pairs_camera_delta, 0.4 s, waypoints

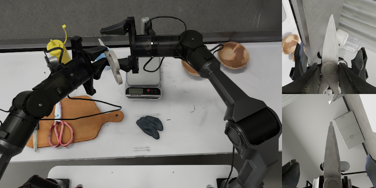R -93 -127 627, -100 1 10, 7 75 65, 90. L -99 -104 603, 56 -57 61, -8 -76 -64, 25. Camera 863, -1 -39 -92

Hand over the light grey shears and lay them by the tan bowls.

R: position x=+0 y=+1 z=+1 rotation rx=-0.2 ry=+0.0 rz=+0.0 grip=-41 | L: position x=+0 y=+0 z=+0 rotation rx=+0.1 ry=+0.0 rz=+0.0 grip=-25
